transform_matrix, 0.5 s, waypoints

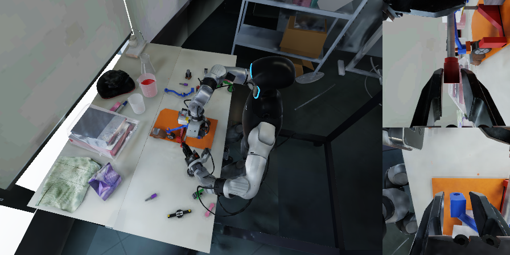R 245 80 107, -10 27 -96, 99 -11 -13, 29. L 302 139 106, 64 -77 -2, 0 2 -100, 18. Camera 200 532 902, 9 -53 -85, -99 -16 0
right matrix: 0.140 0.985 -0.100 0.245 0.956 -0.108 0.273 0.080 0.258 -0.134 -0.957 0.107; gripper: 0.029
left matrix: -0.772 -0.002 0.635 0.302 -0.635 0.025 -0.772 0.139 -0.014 -1.000 -0.020 0.106; gripper: 0.018

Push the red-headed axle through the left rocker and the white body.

right matrix: 0.137 0.987 -0.090 0.248 0.825 -0.064 0.562 0.056 0.548 -0.151 -0.823 0.164; gripper: 0.030
left matrix: -0.772 -0.001 0.636 0.302 -0.635 0.025 -0.772 0.139 -0.015 -1.000 -0.020 0.106; gripper: 0.000
